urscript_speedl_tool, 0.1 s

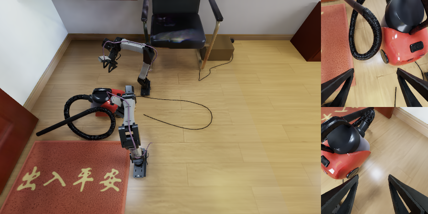R -434 871 987, -50 74 -45, -71 -5 71, 63. L -290 914 616, -62 77 17, 24 -2 97, 90. Camera 1146, 0 82 57, 100 0 0

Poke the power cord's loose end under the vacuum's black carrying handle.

speedl(in_tool([0.031, -0.024, 0.054, 0.42, 0.30, -0.69]), a=5) # right
rq_move(95) # right
speedl(in_tool([-0.197, 0.172, -0.064, -0.12, 0.17, 0.22]), a=5) # left
rq_move(0) # left
